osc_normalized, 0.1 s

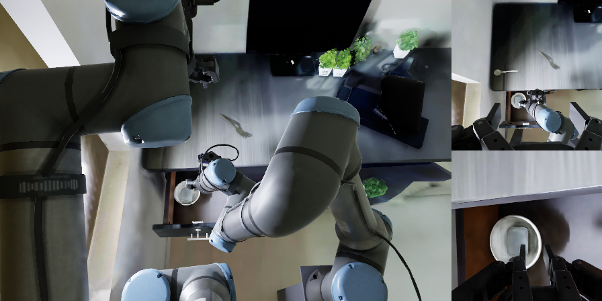R 375 158 137, 21 30 -93, 0 -95 -31, 25. L 379 141 705, 42 0 -91, 1 -100 0, 87. Camera -32 60 1146, 49 -1 -87, -2 -100 -1

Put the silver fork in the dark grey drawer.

[0.036, -0.017, 0.182, -0.014, 0.006, 0.025, 0.43, 0.000, 0.000, 0.000, 0.000, 0.000, 0.000, -0.99]
